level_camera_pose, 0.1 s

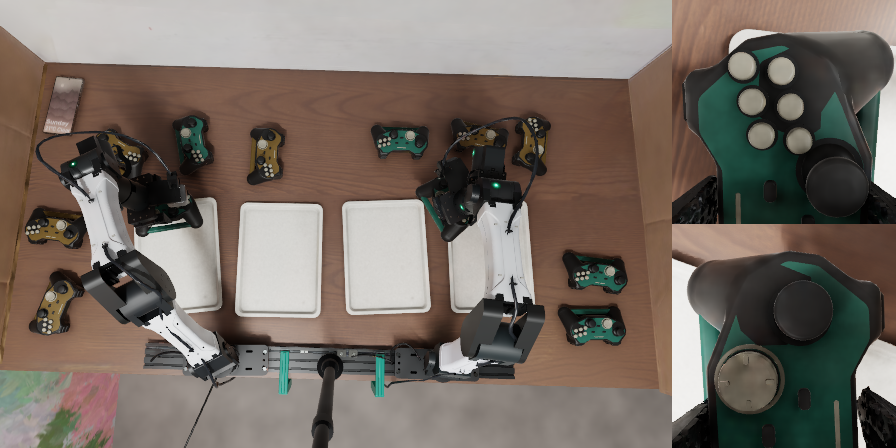R 280 1016 225, -11 98 16, 91 4 41, 63. L -381 1023 213, 28 96 -5, 18 -11 -98, 63. Camera 1147, 1 99 17, 100 -1 0
R570754306489598516591504541063 L405756303528596495518489402063

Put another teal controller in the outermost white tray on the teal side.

R559751304484598515584506553023 L401759302530595495510492401021
